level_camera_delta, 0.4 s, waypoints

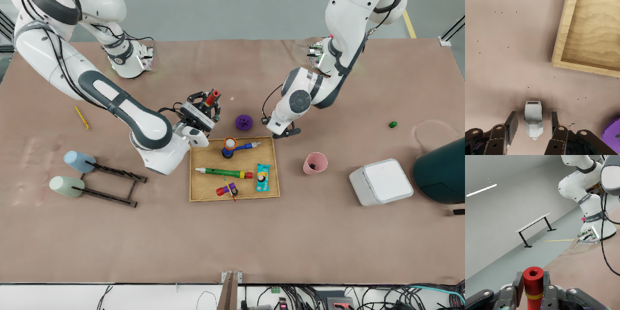R -78 685 487, 49 9 87, 76 45 -48, 24. L 169 915 502, -9 94 33, -97 0 -24, 40. Camera 933, -2 94 34, 100 2 0

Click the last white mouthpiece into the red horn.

R501500499500500500476 L501496506500500500495
